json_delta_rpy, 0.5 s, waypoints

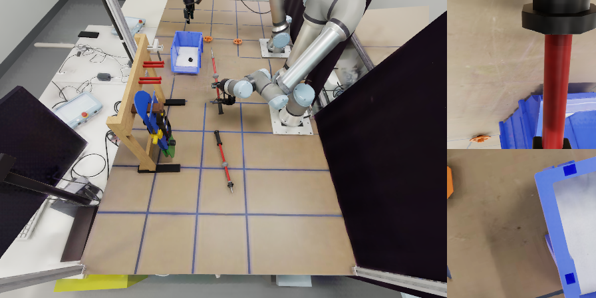R 687 -349 206, 6 -1 -100, 28 96 1, 69. L 475 258 172, 41 -72 -56, 91 36 22, 13. Camera 453 1085 914, -2 -47 -88, -100 -1 3

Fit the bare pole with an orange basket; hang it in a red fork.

{"right": {"position": {"x": -1.6, "y": -8.6, "z": 0.7}, "rotation": {"roll": 0.0, "pitch": 0.2, "yaw": -0.4}, "grip": 0.80}, "left": {"position": {"x": 0.1, "y": -0.3, "z": 0.4}, "rotation": {"roll": -0.1, "pitch": 0.1, "yaw": 0.0}, "grip": 0.00}}
